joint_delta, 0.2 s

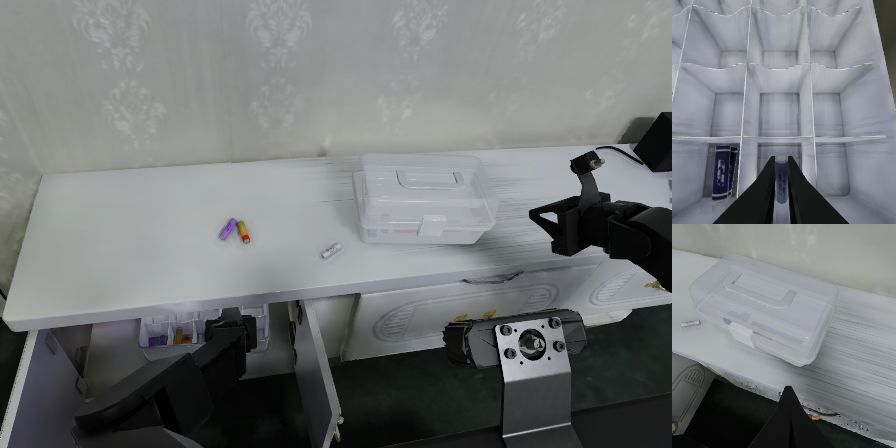R joints -86 81 93 -134 -87 -33 30, 506 -286 517, 77 27 -58, 34 -94 1, 0. L joints 36 -22 -74 55 71 28 -12, 634 196 66, 64 -4 -77, -6 -100 0, 9. Torso joints 274. Base. Camera 81 193 1022, 64 -23 -73, -21 -97 12

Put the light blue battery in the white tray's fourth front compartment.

L501500499498500500500491 B500500500
